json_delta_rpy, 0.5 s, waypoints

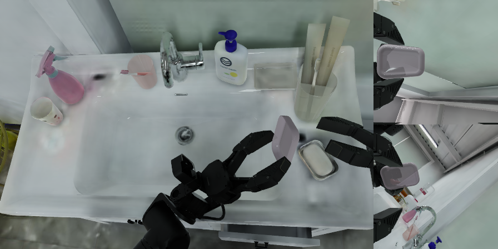R 384 -171 236, 20 96 21, 79 -3 -61, 84. L 352 -83 241, 42 -81 40, -88 -26 40, 69. Camera 148 6 869, 37 15 -92, 5 -99 -14

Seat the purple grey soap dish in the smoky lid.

{"right": {"position": {"x": 2.0, "y": -16.1, "z": -65.3}, "rotation": {"roll": -29.4, "pitch": 1.9, "yaw": -8.8}}, "left": {"position": {"x": 2.4, "y": 21.4, "z": -55.6}, "rotation": {"roll": 26.2, "pitch": -4.9, "yaw": -17.3}, "grip": 0.53}}
